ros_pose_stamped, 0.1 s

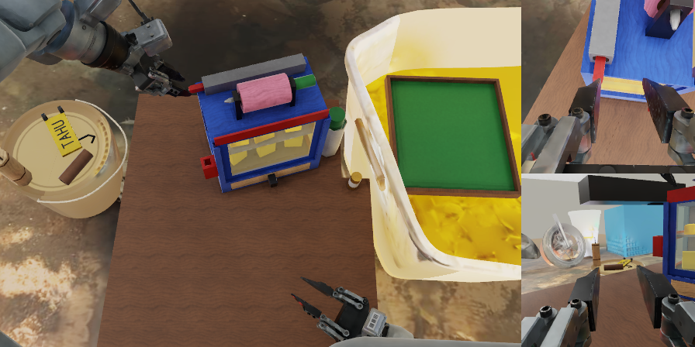R 232 11 141, 49 86 14, 87 -49 0, 33. L 557 234 284, 18 -55 -82, -90 -42 8, 35. Camera 94 79 969, 40 1 -92, 4 -100 0
right_pose: {position: {x: 0.2315, y: 0.0110, z: 0.1415}, orientation: {x: -0.567, y: -0.332, z: -0.651, w: 0.381}}
right_gripper: {position: 0.0333}
left_pose: {position: {x: 0.5567, y: 0.2341, z: 0.2835}, orientation: {x: 0.811, y: -0.500, z: 0.233, w: 0.193}}
left_gripper: {position: 0.0348}

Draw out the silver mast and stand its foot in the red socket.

right_pose: {position: {x: 0.2306, y: 0.0145, z: 0.1394}, orientation: {x: -0.563, y: -0.334, z: -0.651, w: 0.383}}
right_gripper: {position: 0.0340}
left_pose: {position: {x: 0.5731, y: 0.2394, z: 0.2817}, orientation: {x: 0.791, y: -0.551, z: 0.213, w: 0.159}}
left_gripper: {position: 0.0346}
